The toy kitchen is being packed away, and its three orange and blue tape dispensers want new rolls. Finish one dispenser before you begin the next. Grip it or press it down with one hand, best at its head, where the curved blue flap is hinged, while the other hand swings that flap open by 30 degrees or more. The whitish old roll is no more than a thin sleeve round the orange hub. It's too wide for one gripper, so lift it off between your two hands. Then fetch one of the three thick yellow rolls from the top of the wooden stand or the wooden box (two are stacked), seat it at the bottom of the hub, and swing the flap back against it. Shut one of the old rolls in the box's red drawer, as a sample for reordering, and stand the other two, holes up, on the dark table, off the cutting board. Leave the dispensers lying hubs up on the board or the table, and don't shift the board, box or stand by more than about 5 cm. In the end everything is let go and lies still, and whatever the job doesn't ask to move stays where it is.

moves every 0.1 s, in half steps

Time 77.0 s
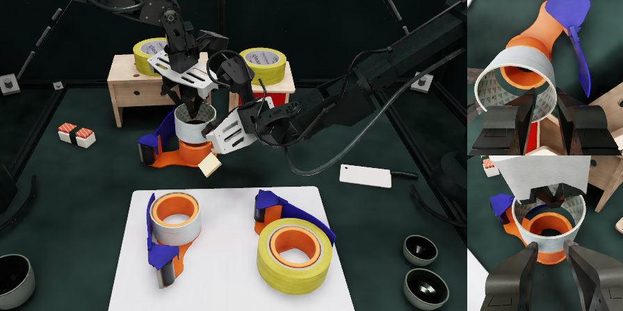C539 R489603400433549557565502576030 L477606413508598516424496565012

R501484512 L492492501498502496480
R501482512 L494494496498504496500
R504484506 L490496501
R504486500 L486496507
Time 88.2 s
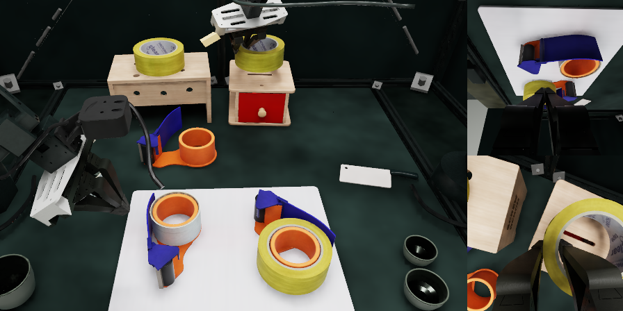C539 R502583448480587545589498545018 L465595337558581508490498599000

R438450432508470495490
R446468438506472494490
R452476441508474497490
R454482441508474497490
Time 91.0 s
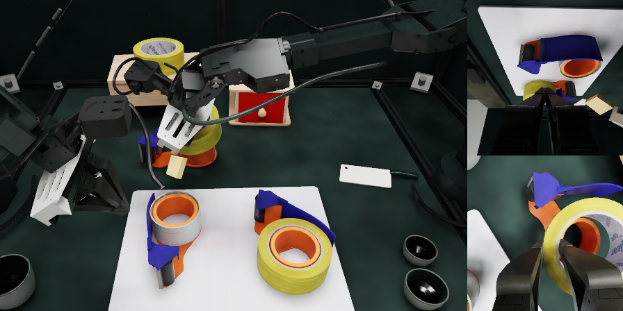C539 R473604393466585540538474589018 L465595337558581508490498599000

R498490504
R500490506
R500488506
R500488504
R498490504
R500490504
R500492504
R500490504
R500490504
R500492504
R500492504
R500494502
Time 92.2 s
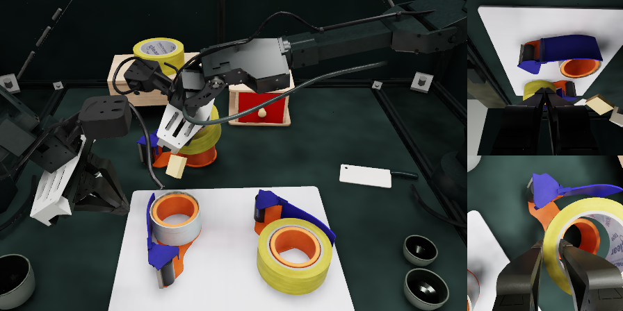C539 R473603393465585540538474589017 L465595337558581508490498599000

R500494502
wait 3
R500506502
R500512498
R502516498
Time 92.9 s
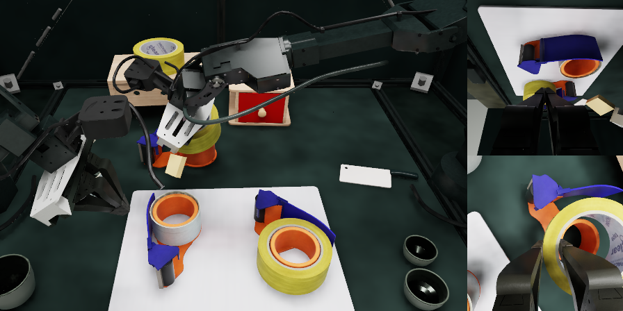C539 R473603394465585540538474589017 L465595337558581508490498599000

R504520498
R502522498
R502524498
R504518498
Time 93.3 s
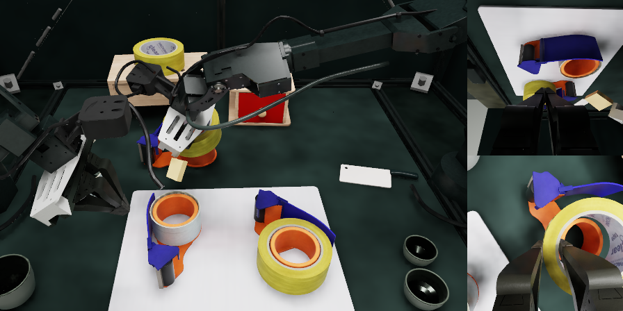C539 R473605394464584540538474589017 L465595337558581508490498599000

R504516500
R506510504
R507510508
R509508515
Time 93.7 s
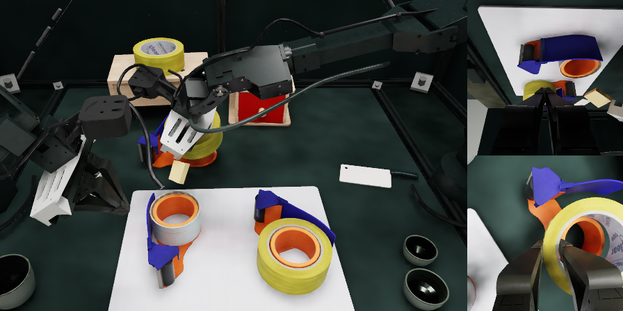C539 R474607394465585540538474589017 L465595337558581508490498599000

R509504519
R509504517
R509504515
R507504510
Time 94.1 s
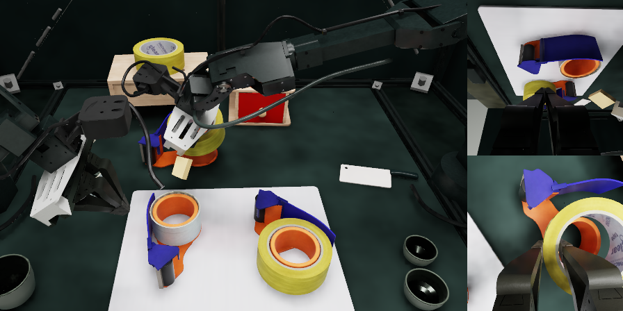C539 R475607396464585540539475589017 L465595337558581508490498599000

R507506508
R505508508498498500490
R505510508496498502490
R505512508494498502490
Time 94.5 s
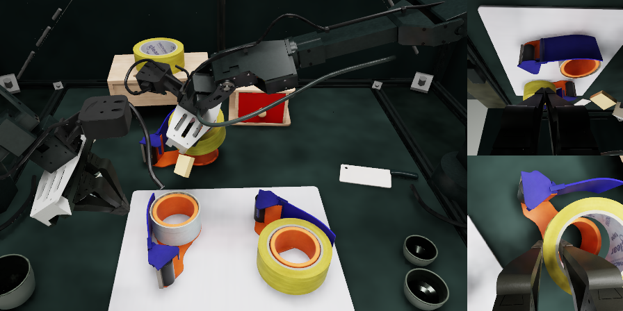C539 R475607397463585538539477589017 L465595337558581508490498599000

R504514506494500502490
R504514506494500502490
R504514506492500501490
R504512504492498501490
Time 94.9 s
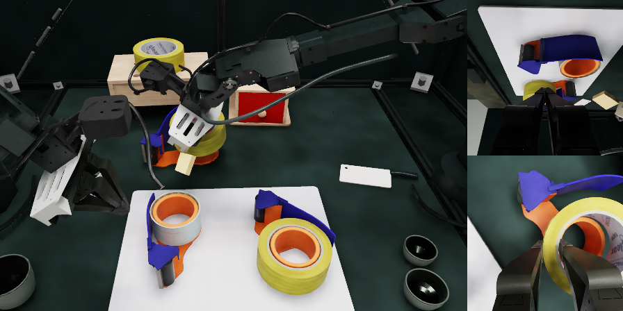C539 R475608398461585535540481590017 L465595337558581508490498599000

R504512504492498501490
R504512504486498505490
R504510502479498509490
R504508504475500510490
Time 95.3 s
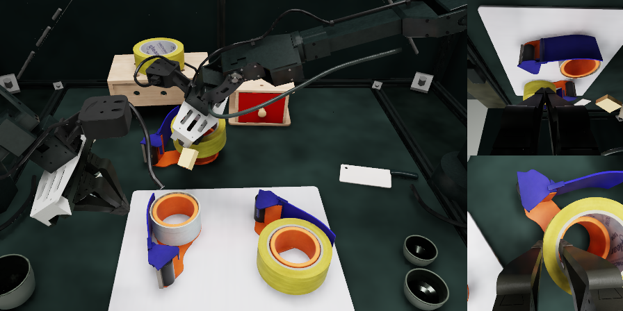C539 R476609399457586527540491591017 L465595337558581508490498599000

R504506502473500510490
R502514496482498507490
R500518494492498503490
R501518492
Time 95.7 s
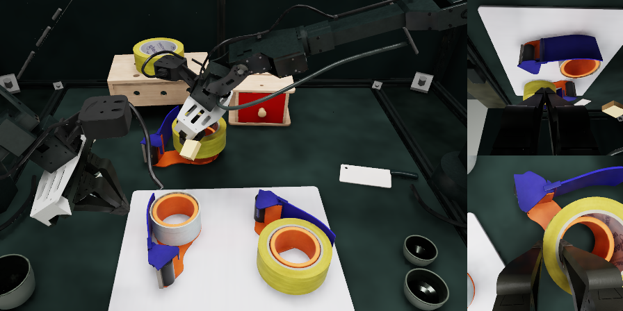C539 R476610400454586519540501591017 L465595337558581508490498599000

R500514494
R500512494
R500512494
R500512494
R500512494
R500512494
